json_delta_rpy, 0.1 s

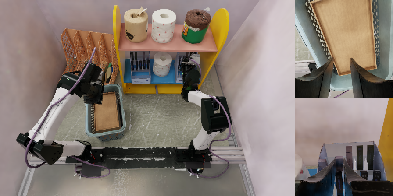R 509 -264 266, 97 -5 25, -4 -100 -5, 13. L 214 213 246, 38 -5 -92, -8 -100 2, 30. Camera -178 -8 951, 51 -3 -86, -1 -100 3

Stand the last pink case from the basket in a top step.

{"right": {"position": {"x": 0.0, "y": -0.3, "z": 0.4}, "grip": 0.00}}
